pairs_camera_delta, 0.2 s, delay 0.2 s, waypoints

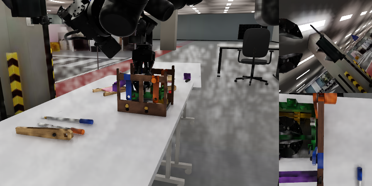R 11 -17 938, -5 99 10, -95 -8 30, 12. L -217 -272 716, -44 -47 76, -73 69 1, 37. Camera 318, 0 -96 -27

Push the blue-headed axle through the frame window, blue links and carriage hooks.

R: position x=+0 y=+0 z=+0 rotation rx=+0.1 ry=-0.1 rz=+0.2 grip=-12 | L: position x=-44 y=+27 z=-18 rotation rx=+7.0 ry=-5.8 rz=-15.7 grip=+1
